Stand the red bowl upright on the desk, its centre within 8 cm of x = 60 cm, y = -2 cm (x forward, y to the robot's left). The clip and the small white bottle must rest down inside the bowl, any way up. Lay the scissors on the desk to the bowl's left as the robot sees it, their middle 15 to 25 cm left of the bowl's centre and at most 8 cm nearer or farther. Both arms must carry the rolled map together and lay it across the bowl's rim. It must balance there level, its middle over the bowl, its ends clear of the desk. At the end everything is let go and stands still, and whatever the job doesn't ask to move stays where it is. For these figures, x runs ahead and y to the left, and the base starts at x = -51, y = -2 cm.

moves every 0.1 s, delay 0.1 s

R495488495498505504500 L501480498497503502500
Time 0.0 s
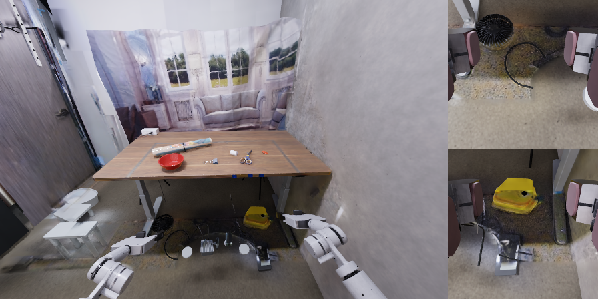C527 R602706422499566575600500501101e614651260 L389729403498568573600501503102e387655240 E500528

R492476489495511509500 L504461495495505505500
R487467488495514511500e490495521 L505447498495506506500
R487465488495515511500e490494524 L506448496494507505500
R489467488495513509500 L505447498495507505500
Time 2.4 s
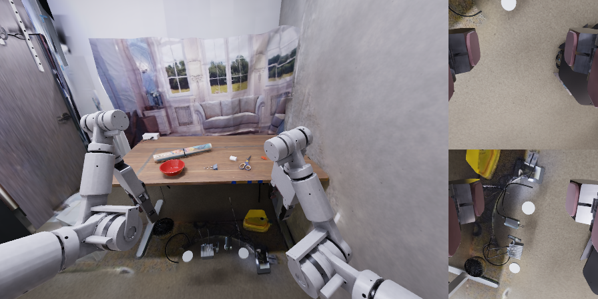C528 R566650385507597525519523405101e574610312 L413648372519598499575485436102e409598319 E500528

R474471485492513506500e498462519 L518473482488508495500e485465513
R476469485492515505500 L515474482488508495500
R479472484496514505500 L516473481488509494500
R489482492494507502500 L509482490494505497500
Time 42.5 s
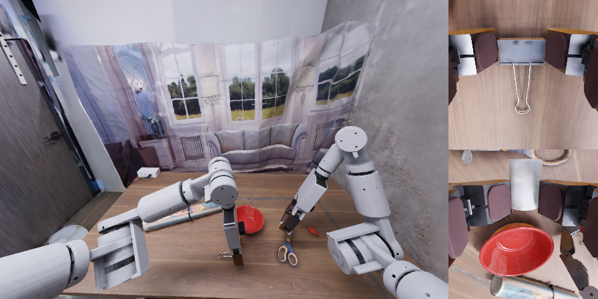C528 R563654360467594495451479415023e608614315 L513674342517598501499501400046e424598316 E500528

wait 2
L500493500
L500486500
L501476501501501499500
L502469501502502499500
L504465506503504499500
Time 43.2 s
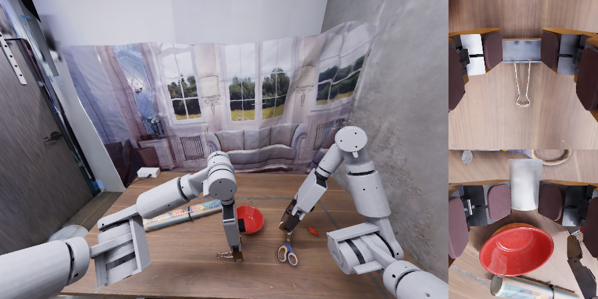C528 R563654360467594495451479415023e608614315 L513668342518598501498501400046e424595317 E500528

L506463511503505498500
L508464516503505498500
L510465518503505498500
L506479510502503499500
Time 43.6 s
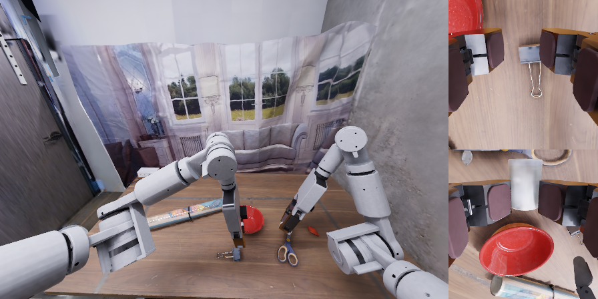C528 R563654360467594495451479415023e608614315 L515653347520598503491505401046e426586319 E500528

L501493504
hold
hold
hold
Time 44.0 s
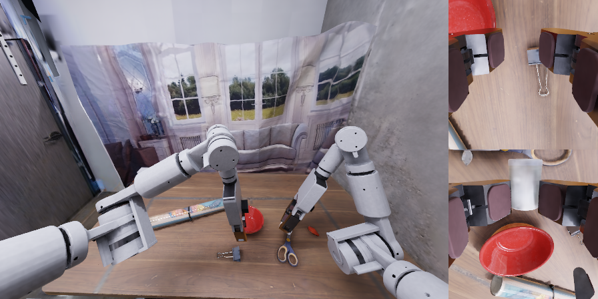C528 R563654360467594495451479415023e608614315 L516650349520598504490507401046e427582320 E500528

hold
L500501499500499500531
L500502499500499500531
L499502499500500500510
L499502499
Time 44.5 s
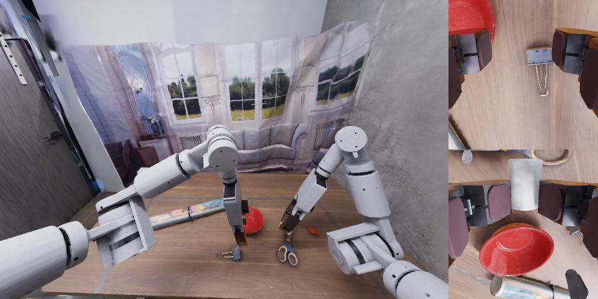C528 R563654360467594495451479415023e608614315 L516650349521598505490507401077e427582320 E500528

L499502499500499500500
L499502499
L500502499499499501500
L500502500
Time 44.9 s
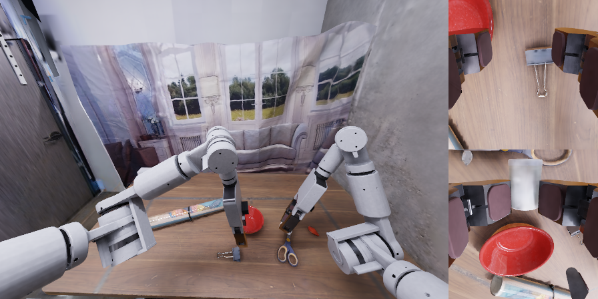C528 R563654360467594495451479415023e608614315 L516651348520598504491506401076e427583320 E500528

L499502499
L499502499
L500502499500499500500
L499502499
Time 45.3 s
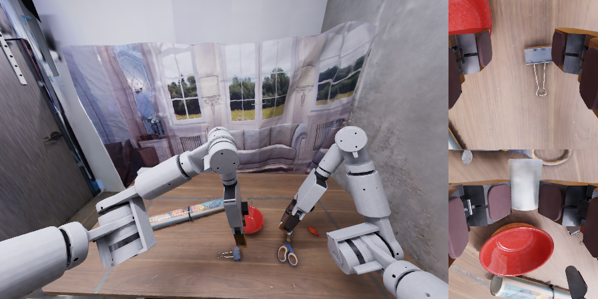C528 R563654360467594495451479415023e608614315 L516652348520598504491506401076e427583320 E500528

L499502499
L499503500500499501500
L499503499
L500502499499499500500
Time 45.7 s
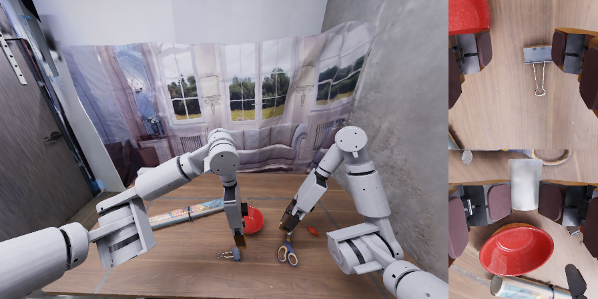C528 R563654360467594495451479415023e608614315 L515653348519598504492506400076e427583320 E500528

L500502499
L499502499
L499502499500499501500
L499502499
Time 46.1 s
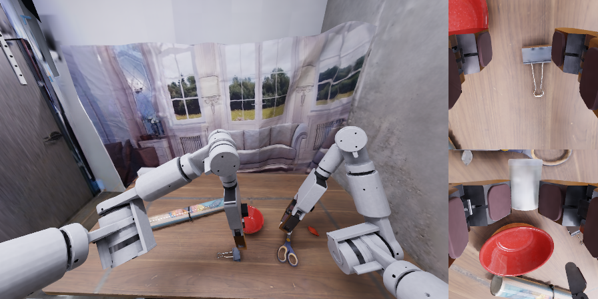C528 R563654360467594495451479415023e608614315 L515654347519598503493505400076e427584320 E500528

L499502499
L499502500500499500500
L500502500
L499502499499499501500
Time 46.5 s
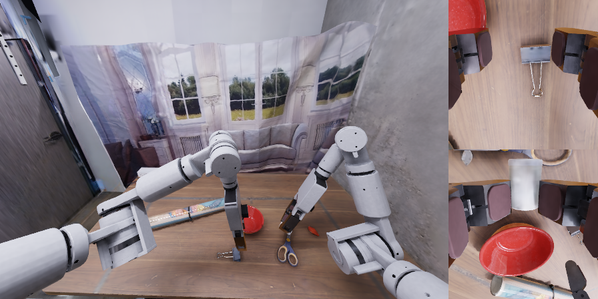C528 R563654360467594495451479415023e608614315 L515654347518598504494505400076e427584320 E500528

L499502499
L499503500
L500502499500499500500
L499502499
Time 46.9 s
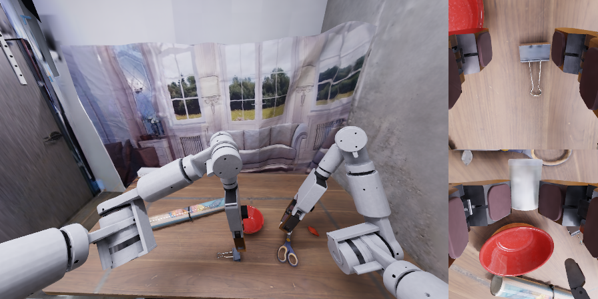C528 R563654360467594495451479415023e608614315 L515656347517598503494504400076e427584320 E500528

L499502499
L499502499500499500500
L500502499
L499502499499499501500
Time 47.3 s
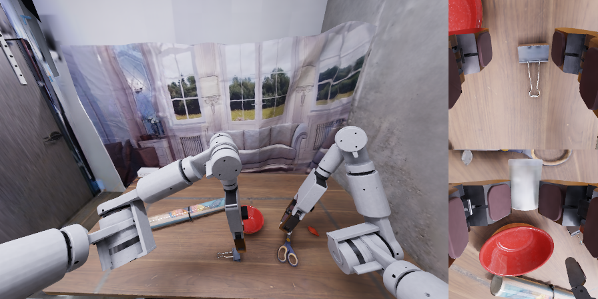C528 R563654360467594495451479415023e608614315 L515656346517598503495504400076e427585320 E500528

L499502499
L500502499
L500502499500499500500
L499502499
